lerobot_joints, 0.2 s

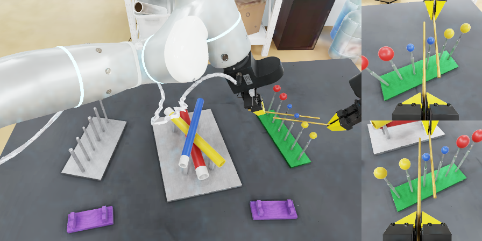R joints 17 -15 -17 119 -16 47 -67, 582 -365 102, 10 49 -86, 98 -21 -1, 3. L joints -9 -76 -10 60 29 31 67, 639 -189 104, -10 -50 -86, -98 20 0, 4. Camera 183 23 592, 66 -1 -75, -2 -100 -1
{"right_j1.pos": 17.0, "right_j2.pos": -15.0, "right_j3.pos": -17.3, "right_j4.pos": 119.2, "right_j5.pos": -16.3, "right_j6.pos": 47.4, "right_j7.pos": -66.9, "right_grip.pos": 4, "left_j1.pos": -9.3, "left_j2.pos": -76.4, "left_j3.pos": -10.3, "left_j4.pos": 59.8, "left_j5.pos": 28.6, "left_j6.pos": 31.3, "left_j7.pos": 66.9, "left_grip.pos": 4}

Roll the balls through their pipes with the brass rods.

{"right_j1.pos": 17.1, "right_j2.pos": -14.7, "right_j3.pos": -17.2, "right_j4.pos": 119.6, "right_j5.pos": -16.5, "right_j6.pos": 47.4, "right_j7.pos": -66.4, "right_grip.pos": 0, "left_j1.pos": -9.5, "left_j2.pos": -76.9, "left_j3.pos": -10.5, "left_j4.pos": 58.7, "left_j5.pos": 28.5, "left_j6.pos": 30.9, "left_j7.pos": 67.0, "left_grip.pos": 0}
